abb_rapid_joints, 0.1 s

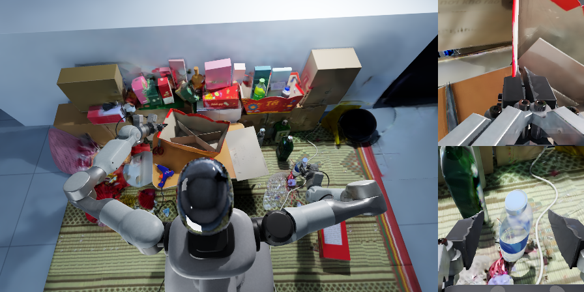R joints -151 -13 52 91 106 38 13, 423 -569 264, 80 -18 -57, -23 -97 0, 59. L joints -15 -31 62 -75 -98 26 8, 675 272 407, 60 -44 -67, -33 -90 29, 3. Camera -105 -35 1599, 46 0 -89, -5 -100 -2
T_ROB_R: MoveAbsJ [-151.0,-12.9,52.0,91.5,106.2,38.1,12.6], vmax, fine, tool0;
T_ROB_R: g_MoveTo 59.1;
T_ROB_L: MoveAbsJ [-14.7,-31.3,62.1,-75.5,-97.5,26.4,8.2], vmax, fine, tool0;
T_ROB_L: g_MoveTo 3.1;

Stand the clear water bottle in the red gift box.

T_ROB_R: MoveAbsJ [-156.7,-18.4,54.7,86.2,112.4,40.0,9.6], vmax, fine, tool0;
T_ROB_R: g_MoveTo 59.8;
T_ROB_L: g_MoveTo 0.0;
